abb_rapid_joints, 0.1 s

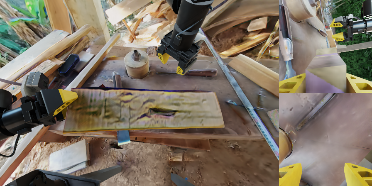R joints 22 122 110 -75 -2 61, 396 -65 115, 5 6 -100, -63 -77 -8, 52. L joints 38 72 29 -46 80 15, 227 199 144, 61 -77 -18, -10 -30 95, 40. Camera 117 -6 404, 48 11 -87, 12 -99 -6
T_ROB_R: MoveAbsJ [21.6,122.2,110.4,-74.8,-2.0,61.0], vmax, fine, tool0;
T_ROB_R: g_MoveTo 51.6;
T_ROB_L: MoveAbsJ [37.9,72.3,28.5,-45.6,80.2,14.6], vmax, fine, tool0;
T_ROB_L: g_MoveTo 39.8;

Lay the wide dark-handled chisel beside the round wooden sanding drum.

T_ROB_R: MoveAbsJ [28.5,122.9,111.9,-74.1,1.1,53.1], vmax, fine, tool0;
T_ROB_R: g_MoveTo 52.0;
T_ROB_L: MoveAbsJ [38.0,72.0,28.3,-45.9,81.2,15.0], vmax, fine, tool0;
T_ROB_L: g_MoveTo 0.4;
